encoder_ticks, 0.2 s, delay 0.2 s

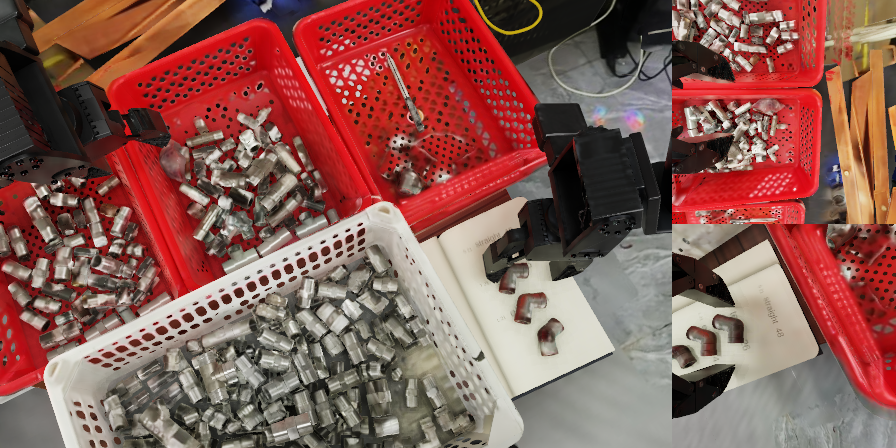R joints -70 -64 91 -108 -153 35 -67, 326 -238 40, -8 4 -100, -13 -99 -3, 43. L joints -60 54 -54 -101 149 34 78, 502 208 185, 31 -12 -94, 25 -95 21, 31. Camera 164 31 806, 33 -5 -94, -16 -99 0
1256,1324,3086,819,303,2441,1281,43,1363,2666,1429,898,3742,2433,2938,31

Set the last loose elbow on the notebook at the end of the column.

1178,1320,3056,817,262,2597,1243,44,1363,2666,1429,898,3742,2433,2938,32
